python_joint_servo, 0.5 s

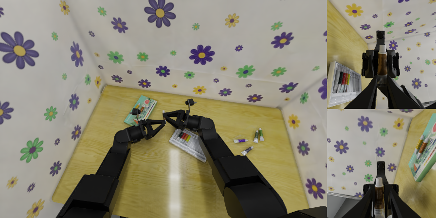R joints -12 -2 7 -46 -88 42 67, 506 14 130, 25 97 5, 18 1 -98, 26. L joints 4 -2 -7 55 92 -42 -62, 474 27 127, 36 -93 7, -18 0 98, 15. Torso joints 0. Base. Camera 214 28 678, 51 -1 -86, 0 -100 1
right.servo_j([-0.211, -0.031, 0.126, -0.803, -1.541, 0.734, 1.168])
right.gripper.move(0.026)
left.servo_j([0.066, -0.033, -0.121, 0.952, 1.598, -0.741, -1.085])
left.gripper.move(0.015)
torso.move(0.000)
base.move(0.000, 0.000, 0.000)

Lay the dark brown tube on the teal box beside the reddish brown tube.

right.servo_j([-0.198, -0.015, 0.120, -0.831, -1.565, 0.713, 1.200])
right.gripper.move(0.028)
left.servo_j([0.058, -0.055, -0.117, 0.962, 1.623, -0.754, -1.111])
left.gripper.move(0.000)
